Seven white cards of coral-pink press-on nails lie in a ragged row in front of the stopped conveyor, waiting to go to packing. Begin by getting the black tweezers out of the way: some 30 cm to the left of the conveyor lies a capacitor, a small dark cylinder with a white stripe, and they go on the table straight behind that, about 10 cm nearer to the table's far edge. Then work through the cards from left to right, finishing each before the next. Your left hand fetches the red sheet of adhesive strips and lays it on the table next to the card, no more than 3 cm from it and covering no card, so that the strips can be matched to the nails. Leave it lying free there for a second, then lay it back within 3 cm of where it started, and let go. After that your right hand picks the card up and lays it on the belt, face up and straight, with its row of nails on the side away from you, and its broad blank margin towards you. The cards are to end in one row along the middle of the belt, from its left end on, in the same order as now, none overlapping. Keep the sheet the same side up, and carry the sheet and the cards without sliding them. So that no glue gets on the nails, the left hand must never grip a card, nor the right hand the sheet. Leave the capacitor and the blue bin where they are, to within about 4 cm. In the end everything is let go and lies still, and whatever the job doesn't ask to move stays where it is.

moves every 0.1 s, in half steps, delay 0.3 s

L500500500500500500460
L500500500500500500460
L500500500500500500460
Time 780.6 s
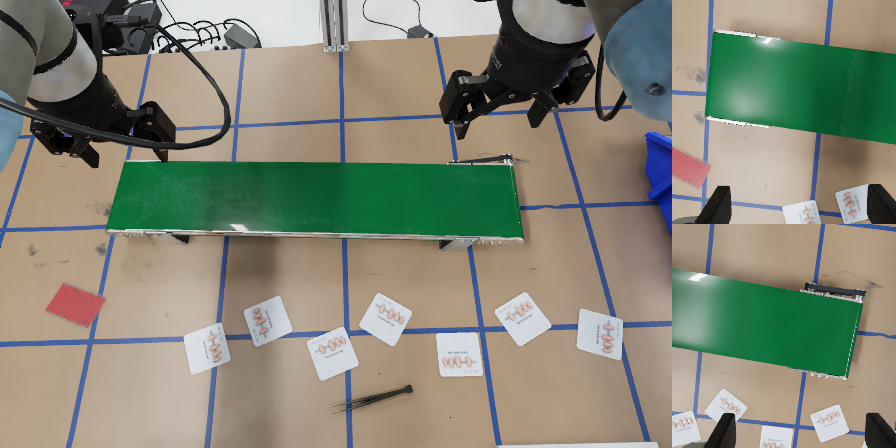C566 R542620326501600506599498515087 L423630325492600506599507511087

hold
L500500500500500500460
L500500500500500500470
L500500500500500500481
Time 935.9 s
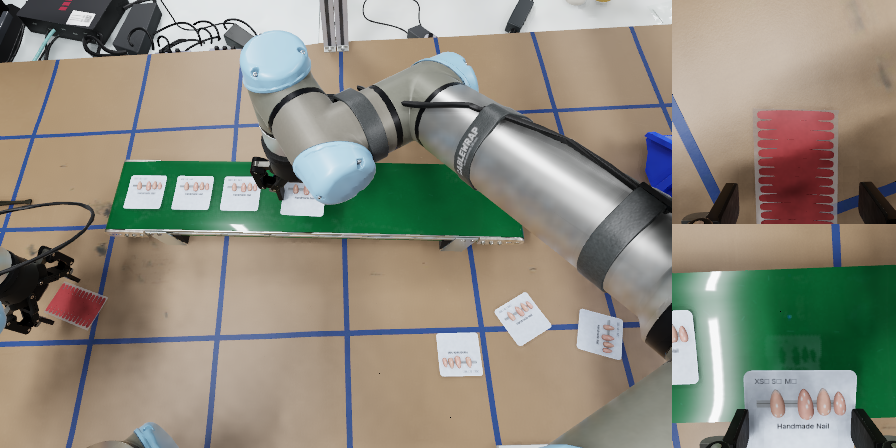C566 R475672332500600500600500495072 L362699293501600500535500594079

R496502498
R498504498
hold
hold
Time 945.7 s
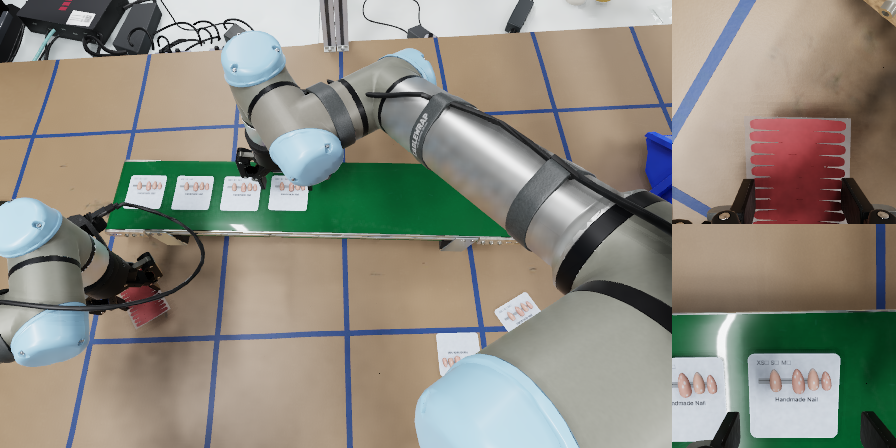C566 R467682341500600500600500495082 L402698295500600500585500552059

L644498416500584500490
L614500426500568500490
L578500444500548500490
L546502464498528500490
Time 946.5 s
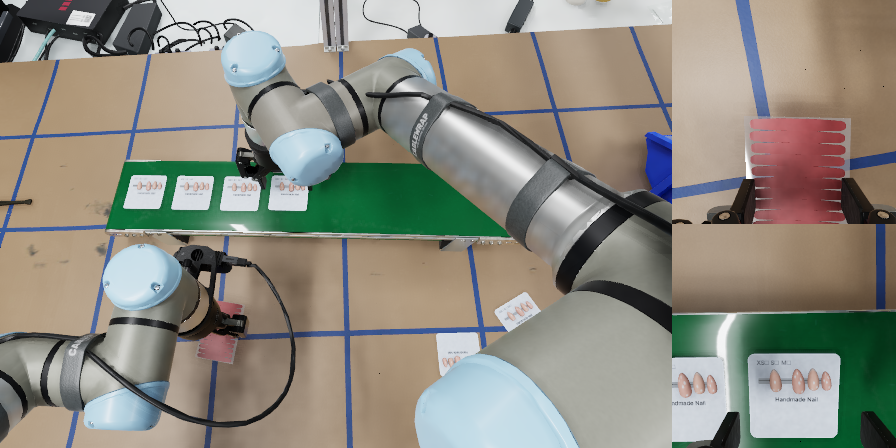C566 R467682341500600500600500495082 L439697279500600500599500485059

L500502496
L500502496
hold
hold
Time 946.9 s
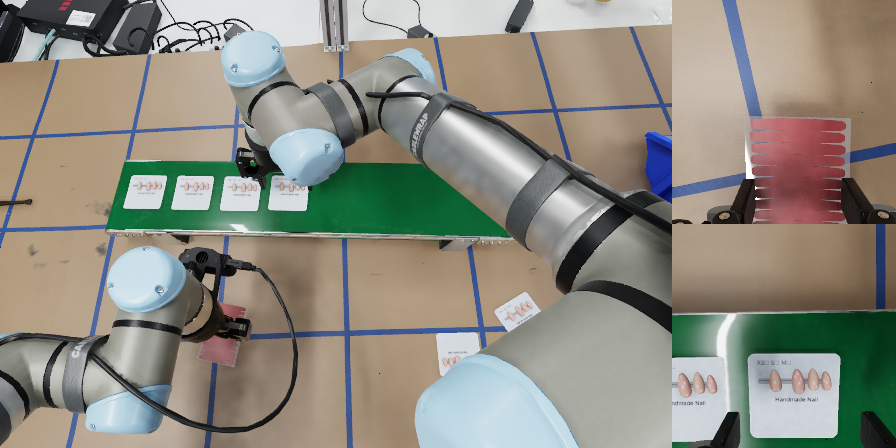C566 R467682341500600500600500495082 L440697278500600499599500483059

hold
L510498504500504500490
L538496512502522500490
L582494520502548500490
L636492526502578500490
L692492521502608500490
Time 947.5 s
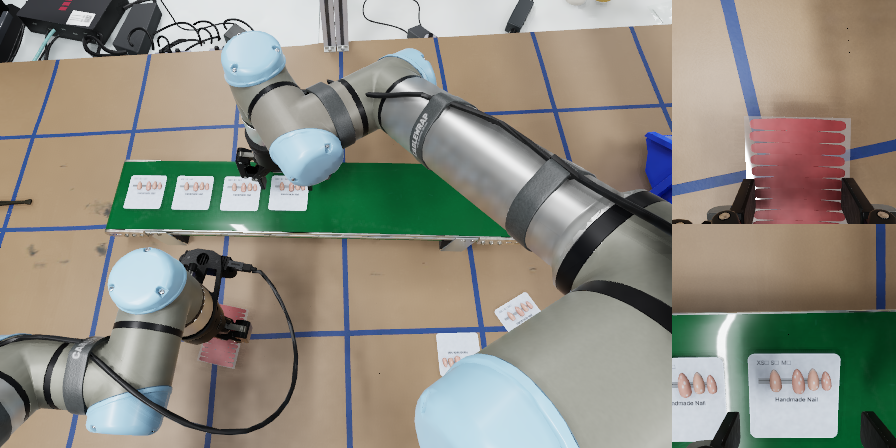C566 R467682341500600500600500495082 L440697277500600499598500482059

L744496507500630500490
L704498499500606500490
L730504475500616500490
L748510447500620500490
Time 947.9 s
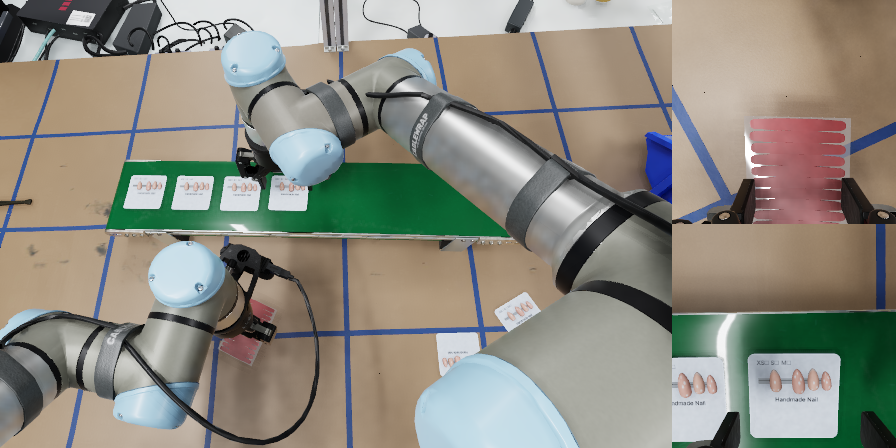C566 R467682341500600500600500495082 L458696280500600500586500449059

L700508451500596500490
L714514427500602500490
L710516411500598500490
L698518403502594500490
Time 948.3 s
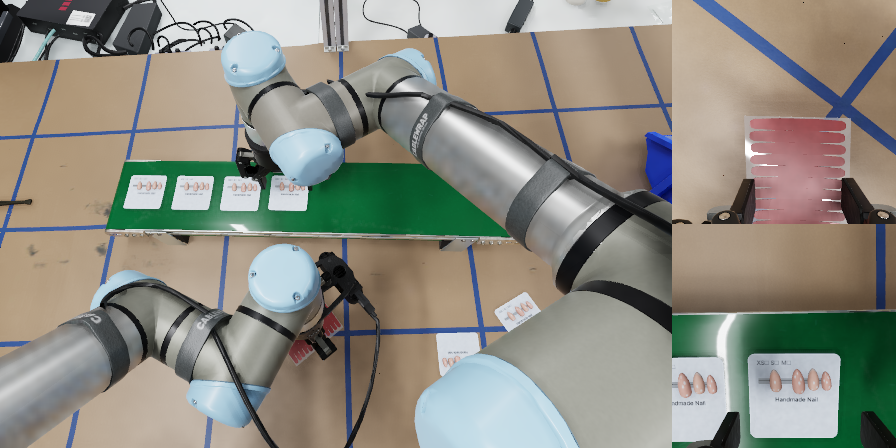C566 R467682341500600500600500495082 L486697277500600499552500415059

L664516413502578500490
L612512436502554500490
L568508460500532500490
L536504480500516500490
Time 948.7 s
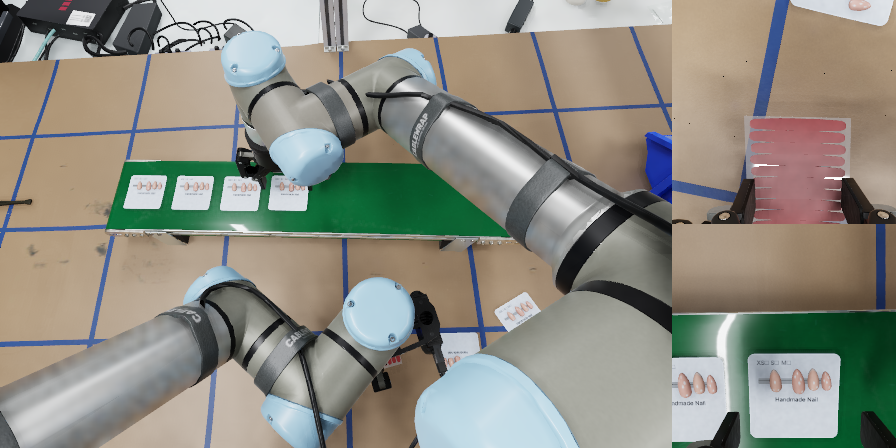C566 R467682341500600500600500495082 L509699267500600500515500401059

L518502492500508500490
L508500498
L506500500
hold
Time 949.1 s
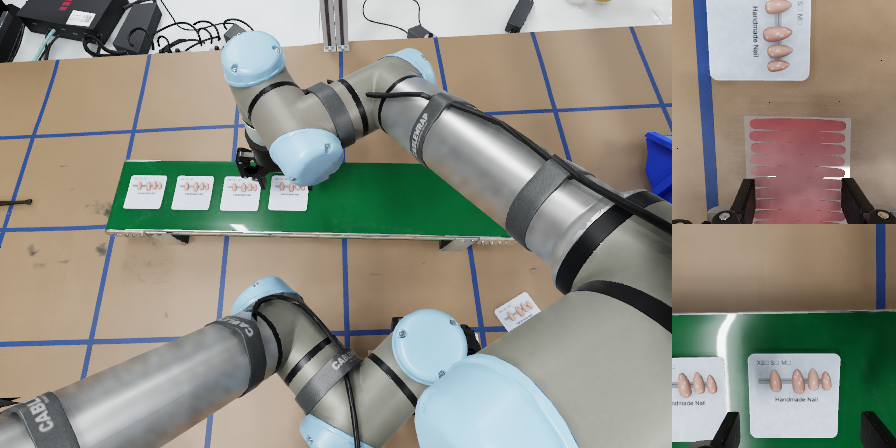C566 R467682341500600500600500495082 L517700262499600500502500400059

hold
hold
hold
hold
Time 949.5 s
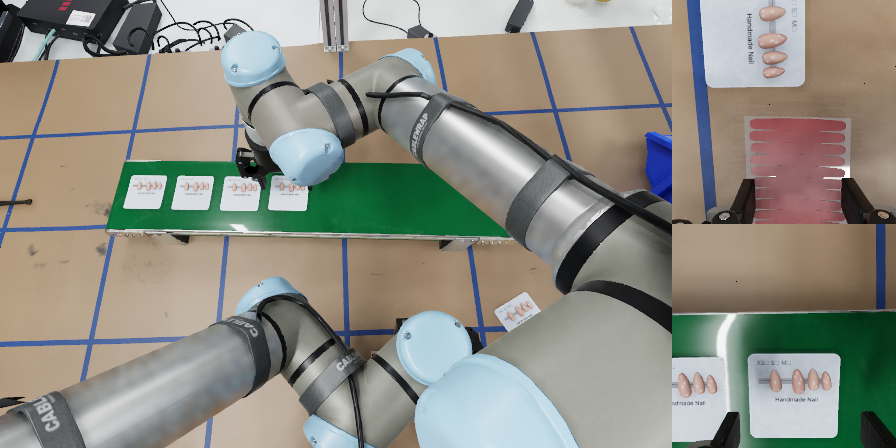C566 R467682341500600500600500495082 L518700262499600500501500400059

L500514500
L506540500
L508554500
L506548498
L504536496
L502520496
L500510498
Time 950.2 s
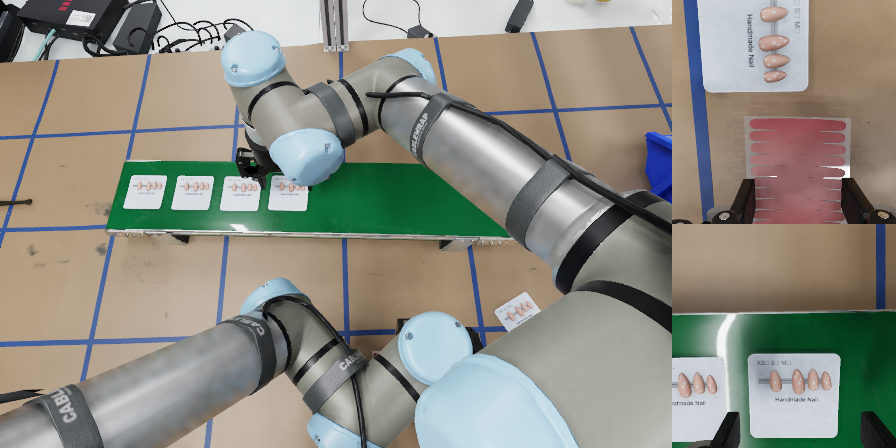C566 R467682341500600500600500495082 L519703262500600500501500400059

L498506498
L498504498
hold
hold
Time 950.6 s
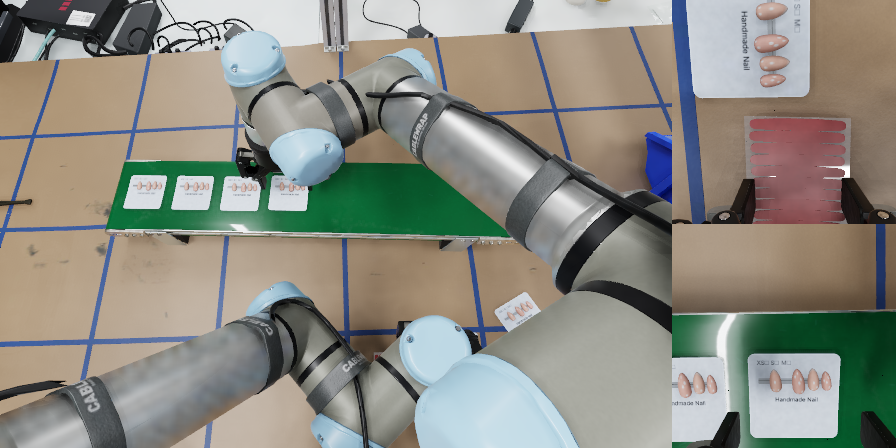C566 R467682341500600500600500495082 L519706262500600500501500400059

hold
hold
L500498500500500500520
L500498500500500500520
L500486500500500500520
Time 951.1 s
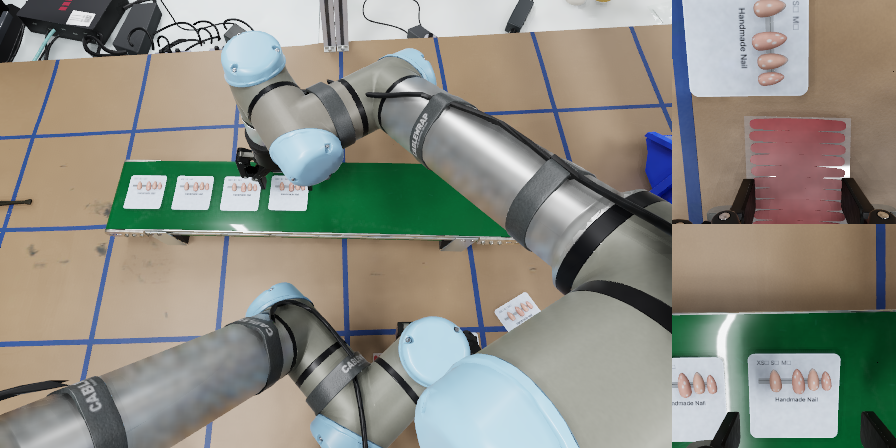C566 R467682341500600500600500495082 L519706261499600500501500400059

L500474500500500500520
L502462502500500498510
L502454502
L504450502
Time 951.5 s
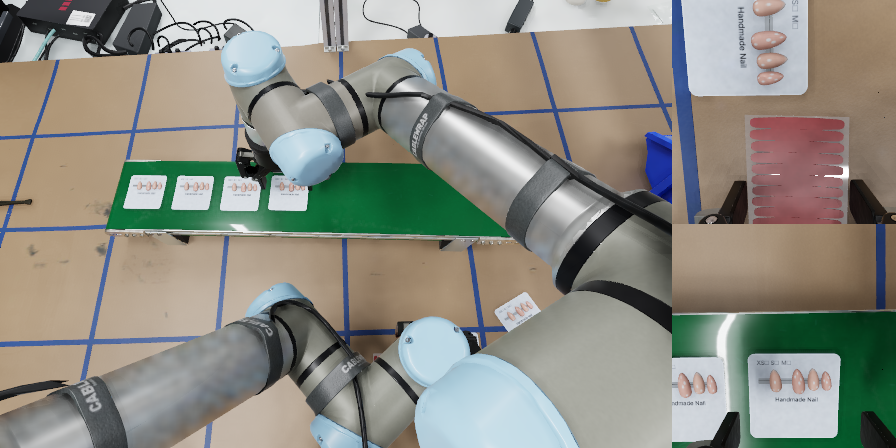C566 R467682341500600500600500495082 L519706261499600500501500400074

L502460502
L502472502
L502482502
L502490502
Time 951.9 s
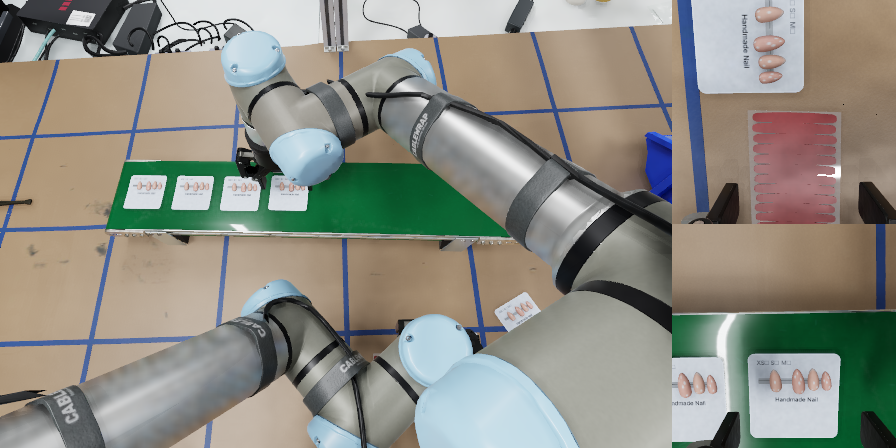C566 R467682341500600500600500495082 L519702261500600500501500400079

L502494504
L502496504
hold
hold
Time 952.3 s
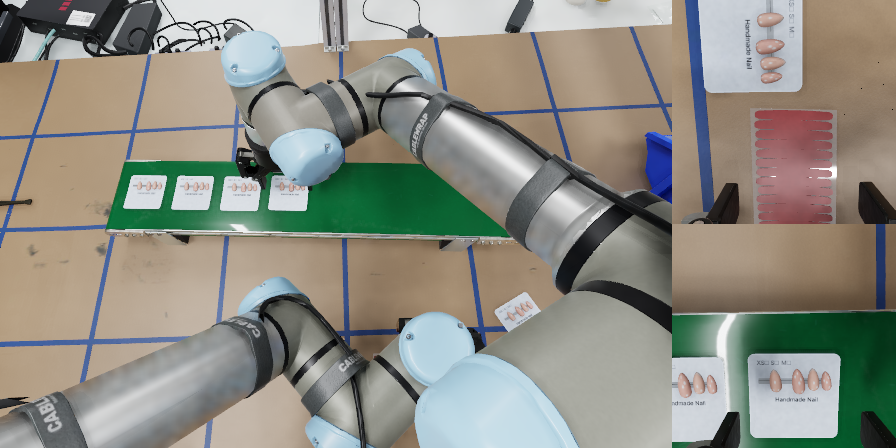C566 R467682341500600500600500495082 L519699261500600500501500400079

hold
hold
hold
L500518498
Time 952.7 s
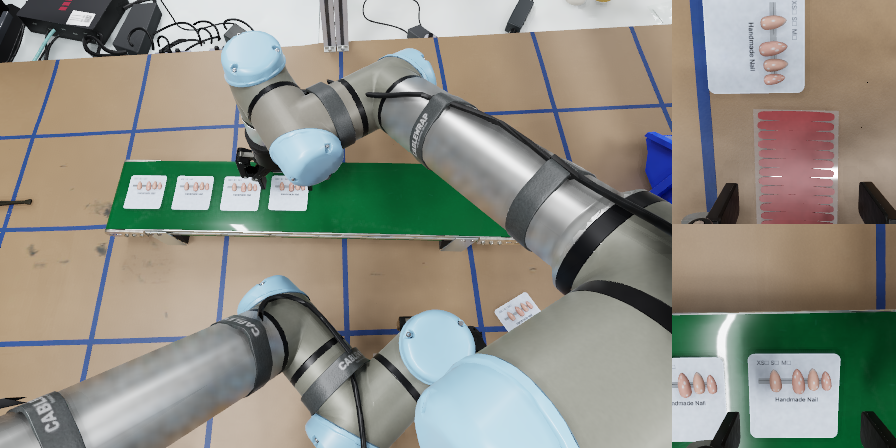C566 R467682341500600500600500495082 L519699262500600500501500400079

L500550500
L498568498
L496562498
L496546498
L496528498
L498516498
L498508498
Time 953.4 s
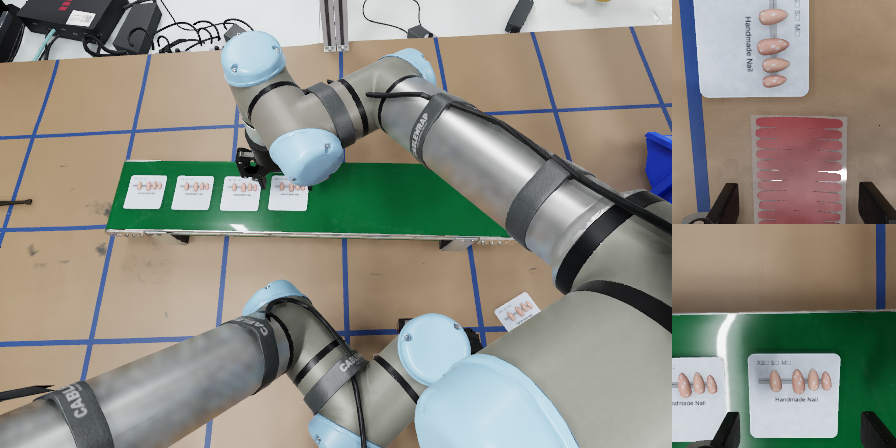C566 R467682341500600500600500495082 L519704262501600500501500400079

L498504498
hold
hold
hold
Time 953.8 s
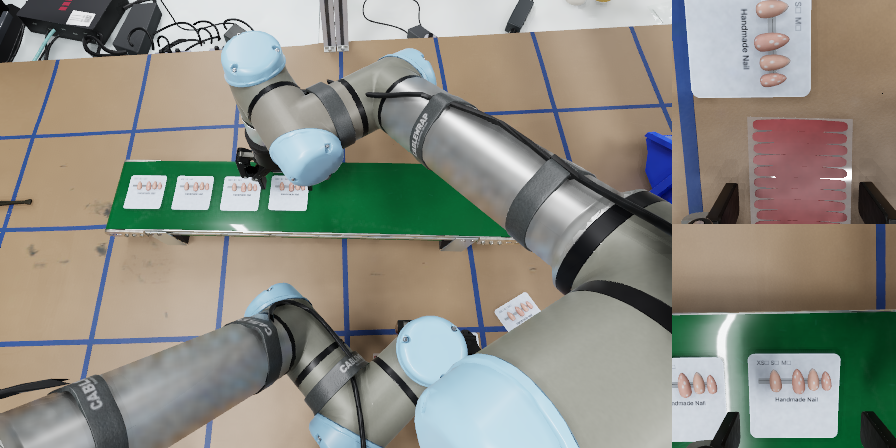C566 R467682341500600500600500495082 L519707262500600500501500400079

hold
L500498500500500502471
L500498500500500500471
L502498500500500500471
hold
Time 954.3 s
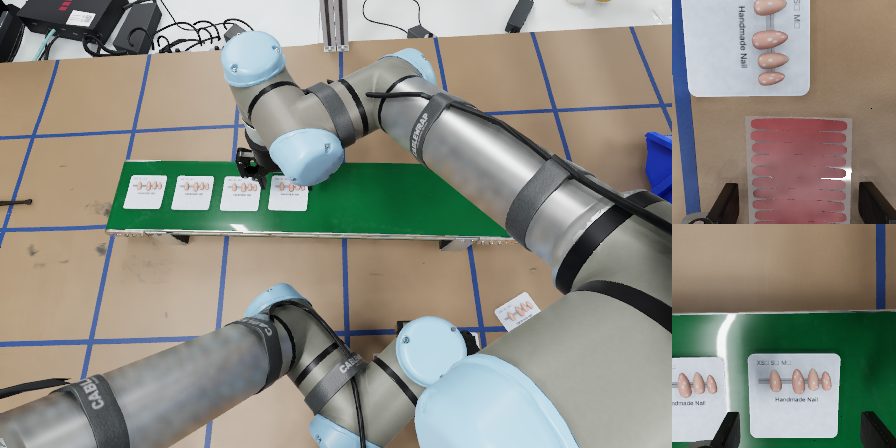C566 R467682341500600500600500495082 L519707262500600500501500400079

L502498500500500500486
L502494500500500500491
L502494500500500500491
L502496500500500500491
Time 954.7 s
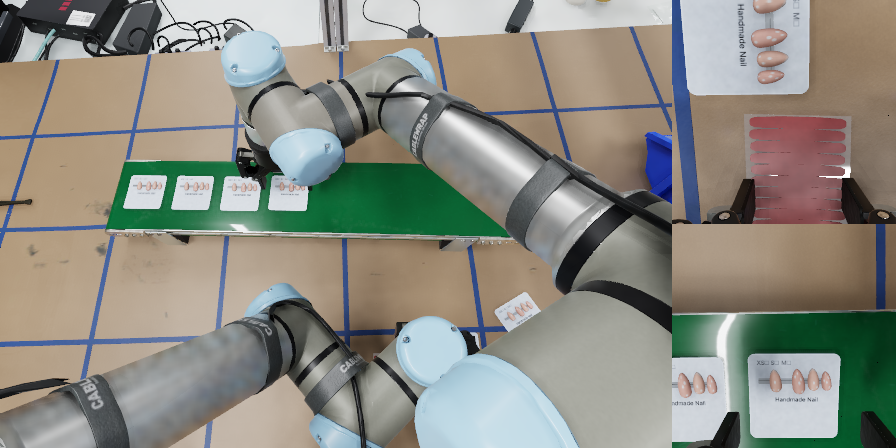C566 R467682341500600500600500495082 L519707261500600500501500400059

L502484500
L500474500
L500464500
L500456500
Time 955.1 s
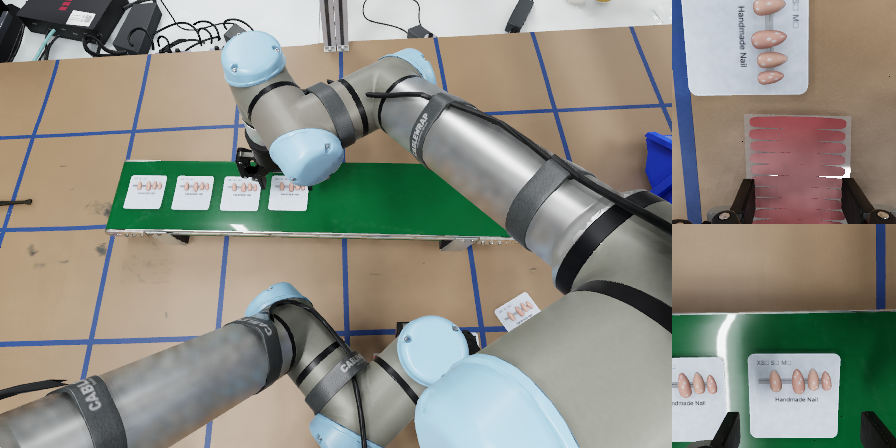C566 R467682341500600500600500495082 L519707261500600500501500400059

L500454500
L500464500
L500474500
L500486500
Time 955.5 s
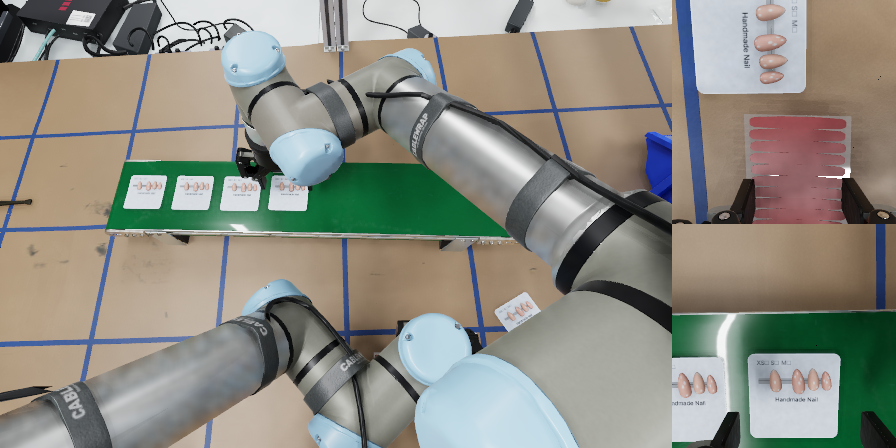C566 R467682341500600500600500495082 L519702261500600500501500400059

L500492500
hold
hold
hold
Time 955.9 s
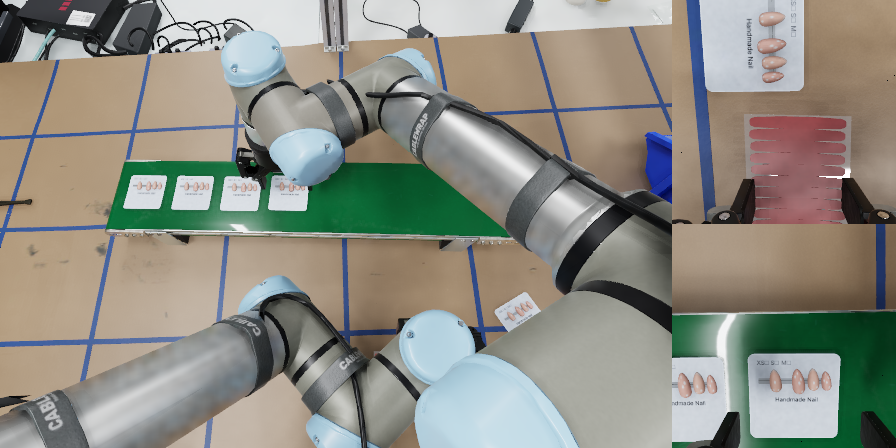C566 R467682341500600500600500495082 L519699261500600500501500400059

L488498510500494500490
L452496532500476500490
L398490564500450500490
L332486591500420500490
L274484605500392500490
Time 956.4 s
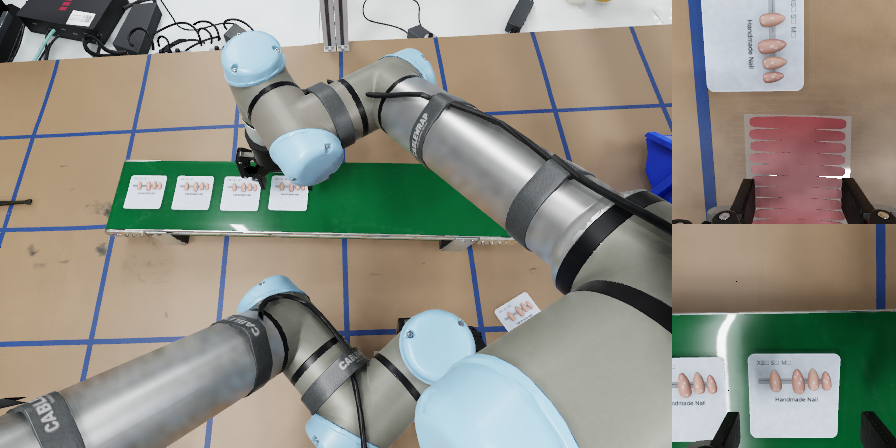C566 R467682341500600500600500495082 L518699262500600500502500400059

L308486583500410500490
L276488573500394500490
L256492555500382500490
L302496539500404500490
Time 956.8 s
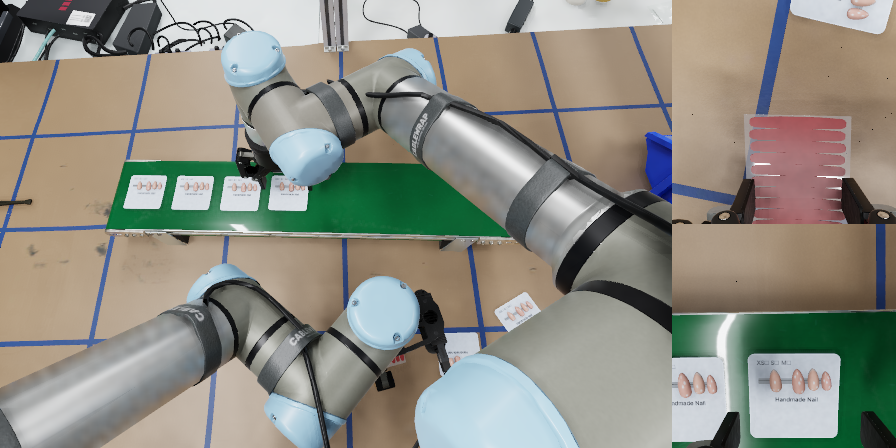C566 R467682341500600500600500495082 L501697272500600500530500405059

L284500523500392500490
L286506503500388500490
L288508489500386500490
L308512477500394498490
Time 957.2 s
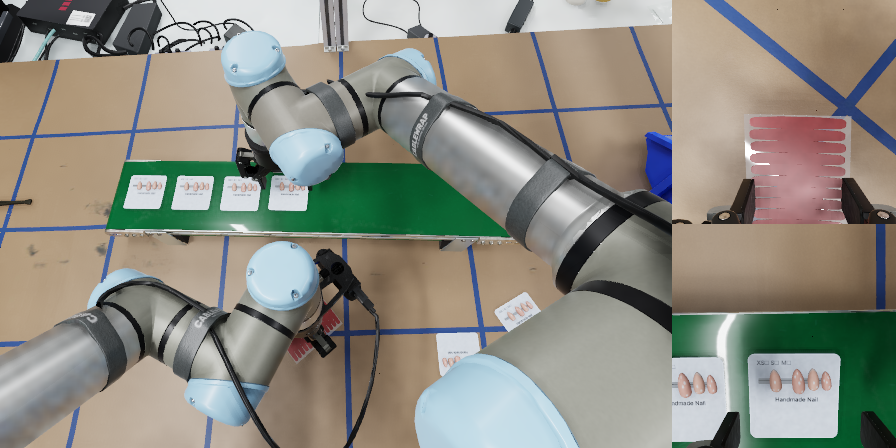C566 R467682341500600500600500495082 L472695280500600500572500430059

L354512474500416498490
L404510478498442498490
L446508484498466500490
L472504490498482500490
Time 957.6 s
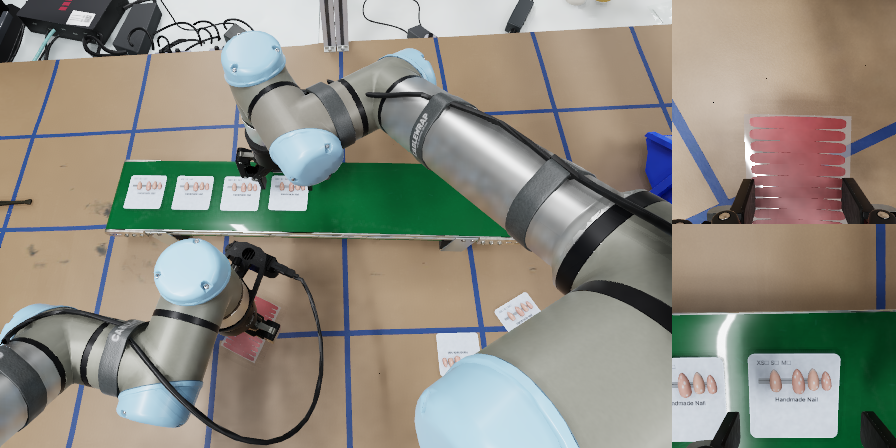C566 R467682341500600500600500495082 L450696280500600500593500464059

L486504494498492500490
L494502496
L496502498
hold
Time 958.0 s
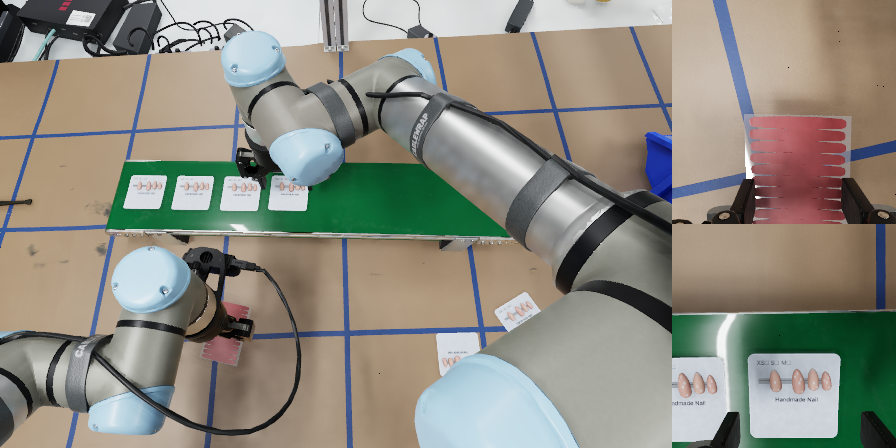C566 R467682341500600500600500495082 L441696278500600500598500483059

hold
hold
L494502506500494500490
L470502522500480500490
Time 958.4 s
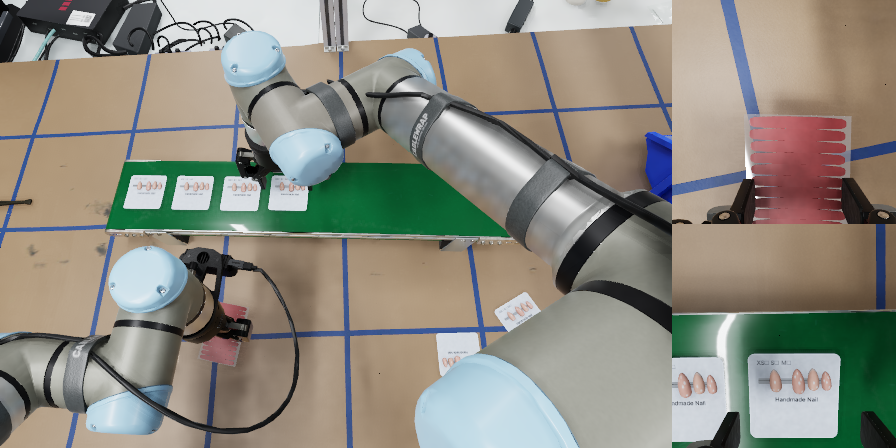C566 R467682341500600500600500495082 L440697278500600499599500483059

L432502546502458500490
L386504572502432500490
L336504591502406500490
L290506597502384500490
L250506591500368500490
L296504567500396502490
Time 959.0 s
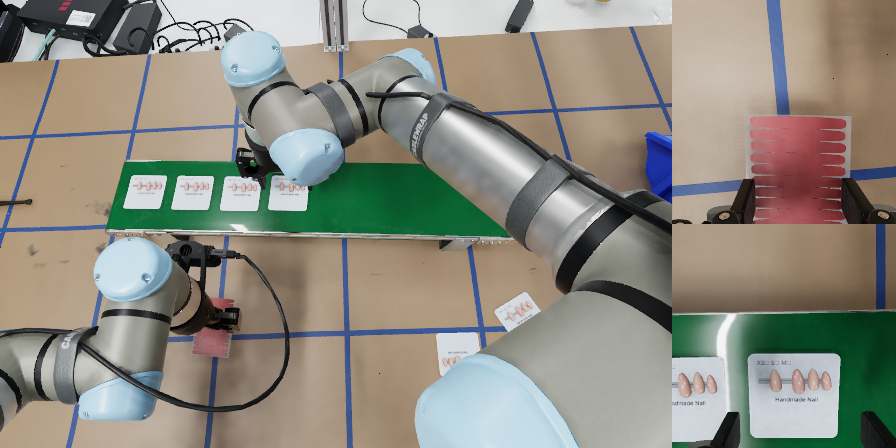C566 R467682341500600500600500495082 L433697282500600499600500499059

L280506551500390502490
L270506533500390502490
L254508517500384502490
L256508501500386500490
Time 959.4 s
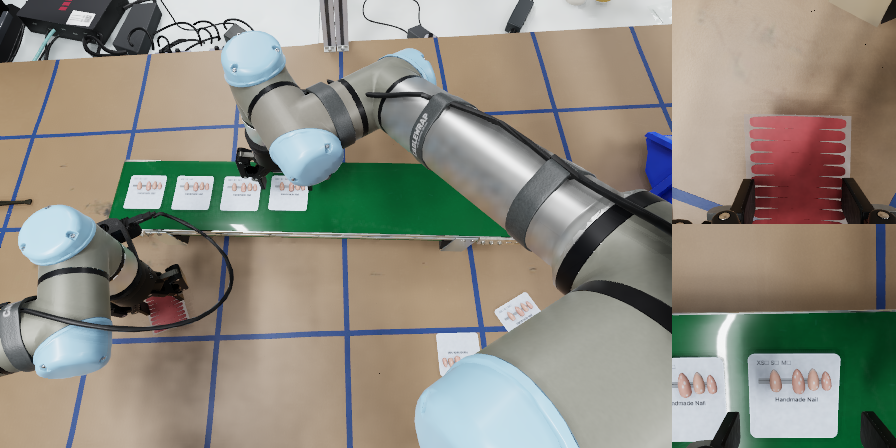C566 R467682341500600500600500495082 L404698293501600499586500550059

L282508489502400500490
L332506485502422500490
L388504486502448500490
L434502492500470500490
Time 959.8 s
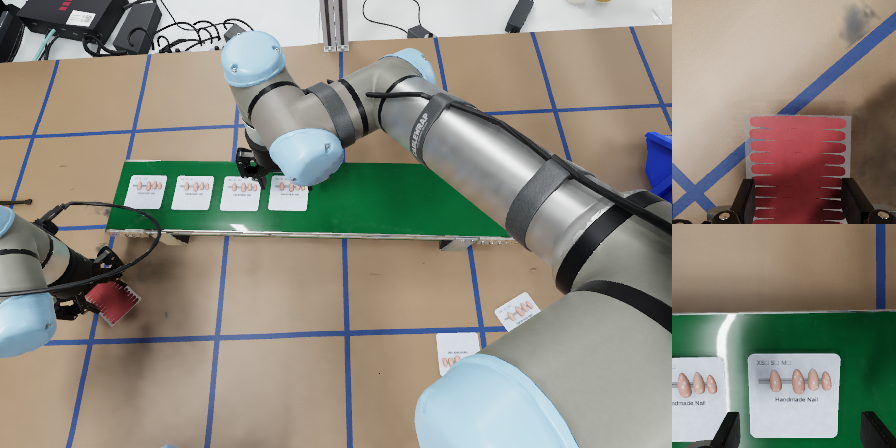C566 R467682341500600500600500495082 L380699295500600499559500581059

L464500496500484500490
L482500500500494502490
L492500500
L496498502
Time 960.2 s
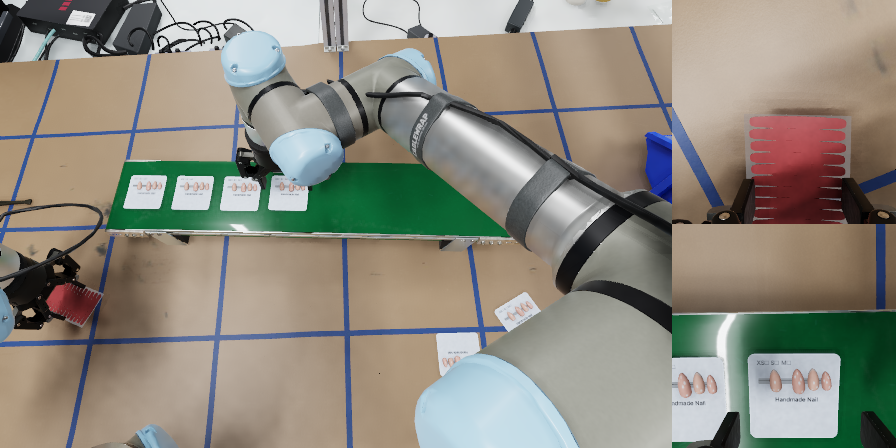C566 R467682341500600500600500495082 L363700293501600500535500594059

L496498502
hold
L500514502
L500540502
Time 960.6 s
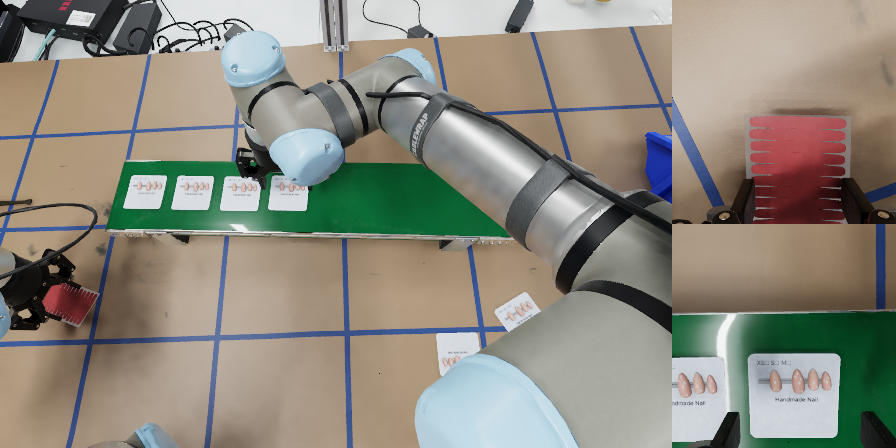C566 R467682341500600500600500495082 L362700293500600500534500594059

L502554500
L504548498
L504534498
L504520498
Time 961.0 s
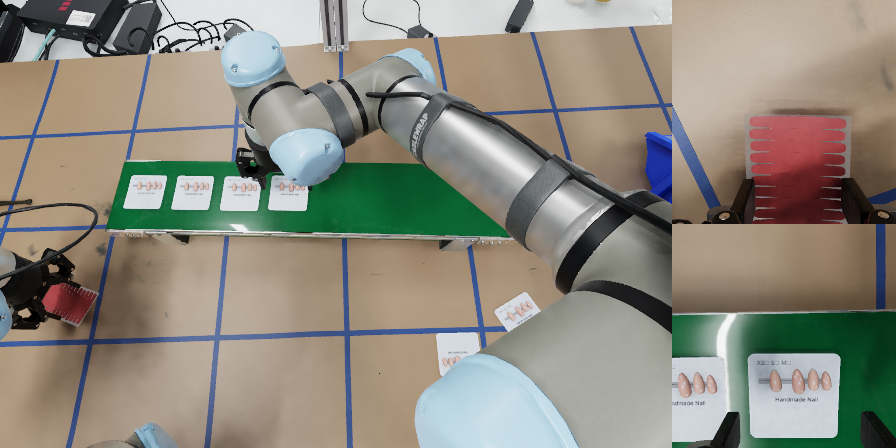C566 R467682341500600500600500495082 L361701294499600500534500594059

L504512498
L504506498
L504504498
L504502498
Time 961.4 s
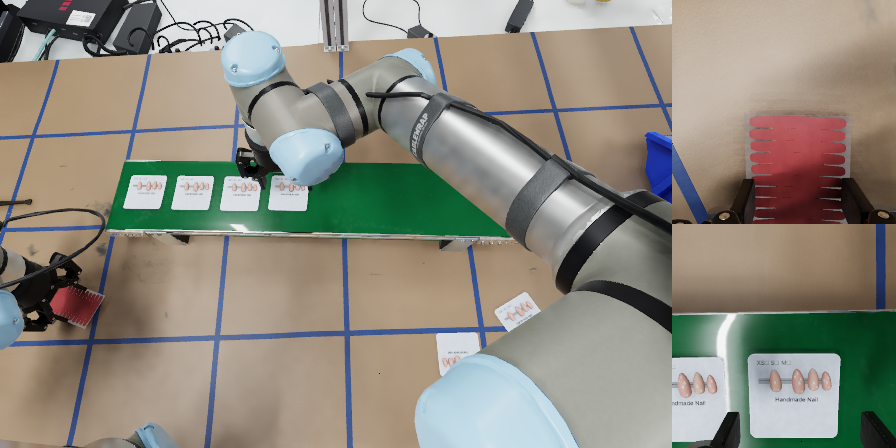C566 R467682341500600500600500495082 L361706294499600500534500594059

hold
hold
L502500500500500498520
L500498500500500498520
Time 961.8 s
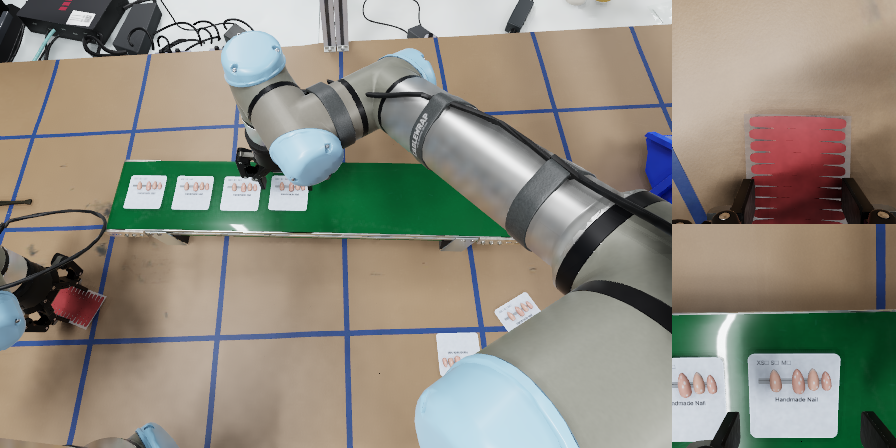C566 R467682341500600500600500495082 L362706293500600500534500594059

L500486500500500500520
L498474500500500500520
L496462502500498500510
L496454502
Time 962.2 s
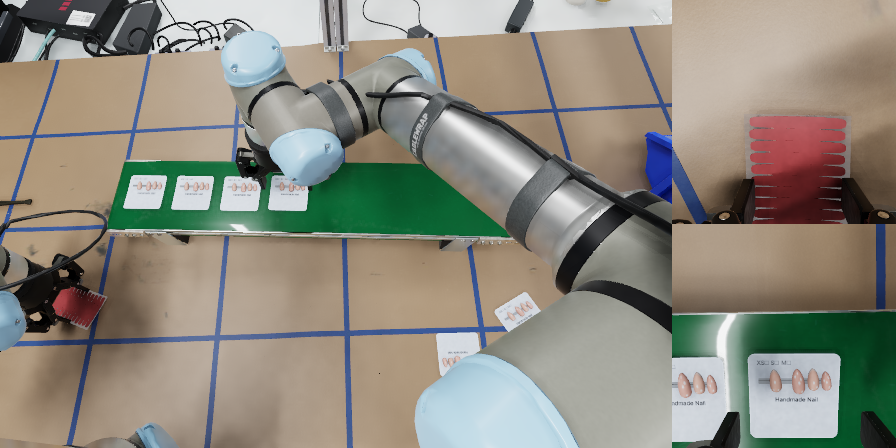C566 R467682341500600500600500495082 L362707293500600500534500594064

L496452502
L496462502
L496472502
L496484502
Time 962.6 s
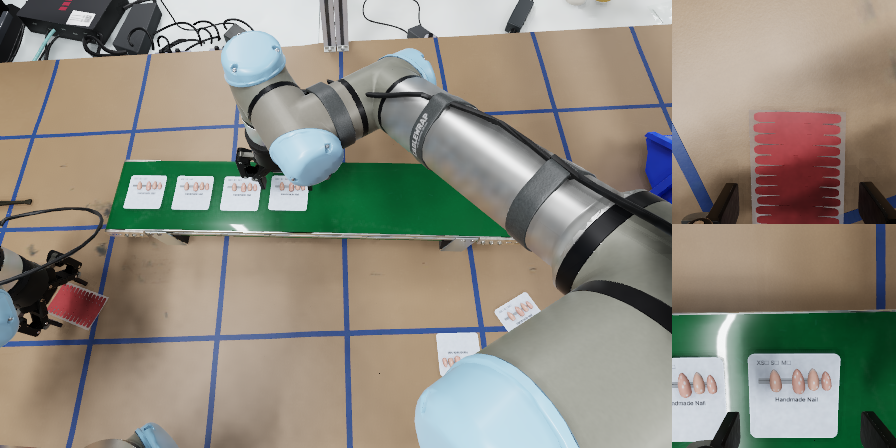C566 R467682341500600500600500495082 L362702293501600499534500594079

L496490502
L498494502
L498496502
L498498502
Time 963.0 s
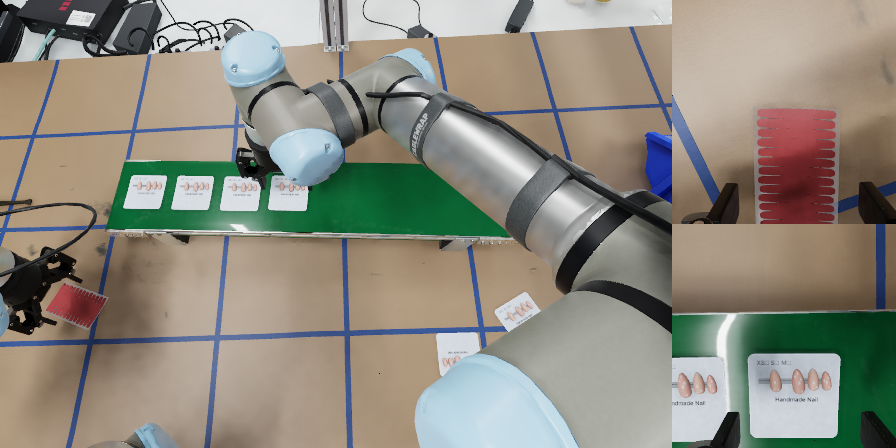C566 R467682341500600500600500495082 L362699293501600499534500594079

hold
hold
hold
R506500498
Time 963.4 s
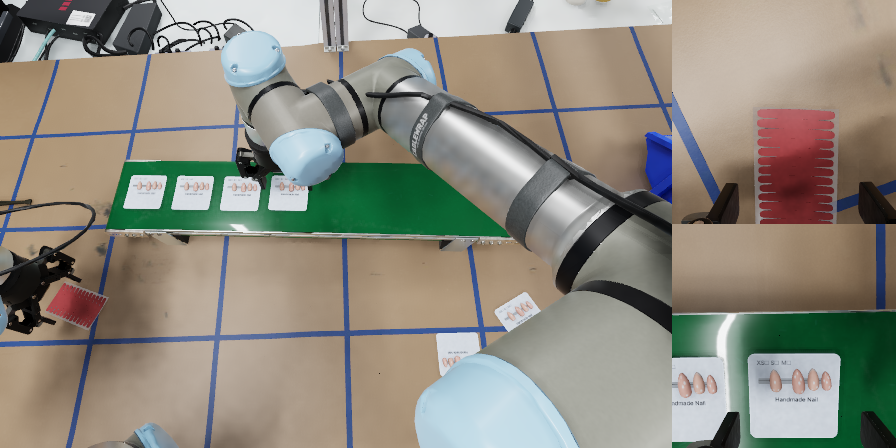C566 R467682341500600500600500495082 L362699293501600500534500594079

R524498492
R552496484
R586490470500498500500
R620490454
R650492433
R676496411500496500500
R694502387
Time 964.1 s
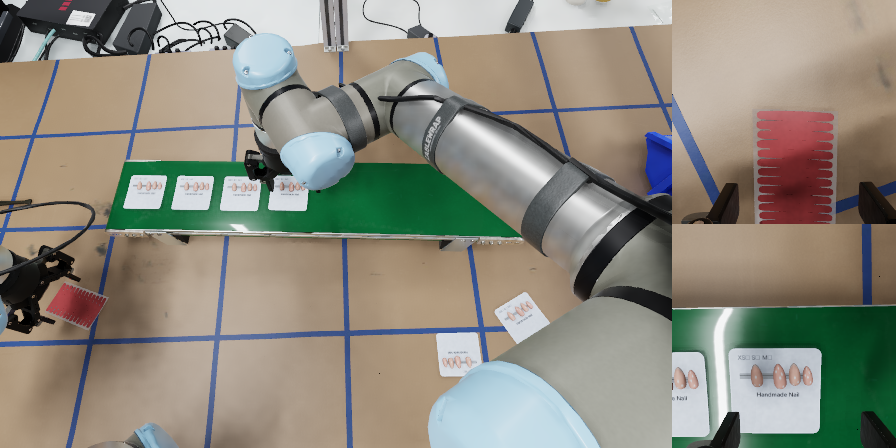C566 R473682339500600500600500495082 L362699294500600500533500594079

R706512363
R709522339500496500500
R660520369
R656530355
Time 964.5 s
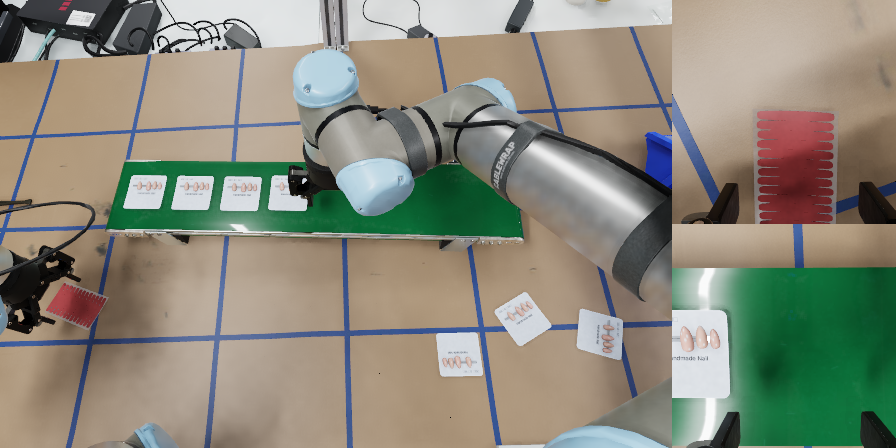C566 R493681330500600500600500497082 L362699293500600500533500594079

R649538341500496500500
R651550319
R649560305
R635566302500496500500
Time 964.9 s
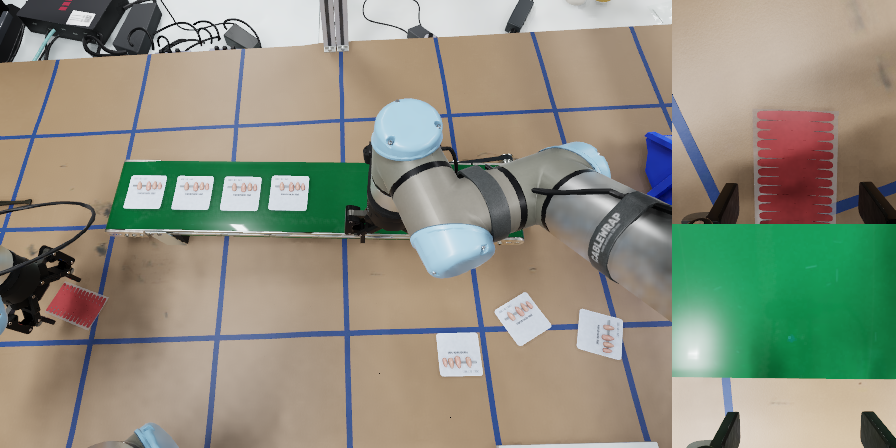C566 R515684313500600500600500498082 L362699293500600500534500594079

R617568312
R595564332
R574556360
R552542396
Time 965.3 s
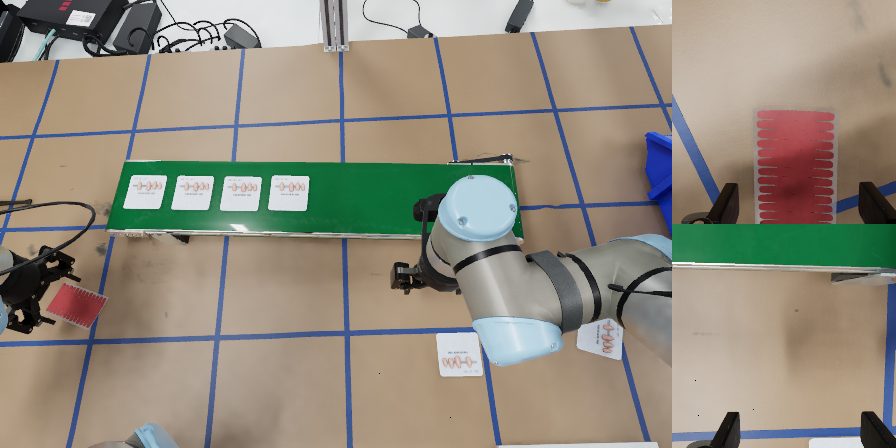C566 R533690291500600500600500499082 L362699293501600500534500594079

R532528432
R518516462
R508508480
R504504490
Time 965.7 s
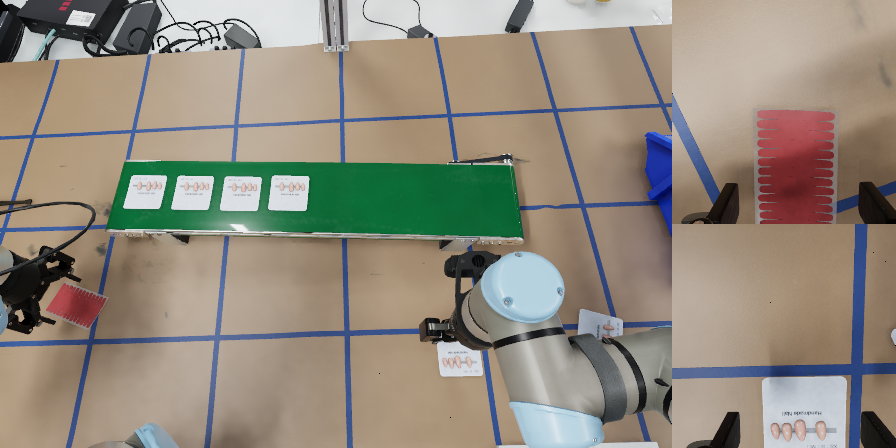C566 R543698272500600499600500500082 L362699293501600500534500594079

R502502496
hold
hold
hold
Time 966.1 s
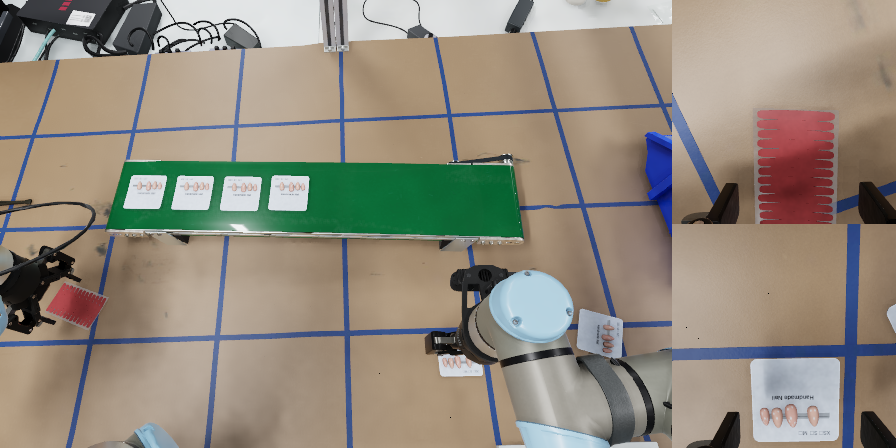C566 R544699269500600499600500500082 L362699293501600500534500594079

hold
R498518502
R496554500
R496572498
R498564498
R498546496
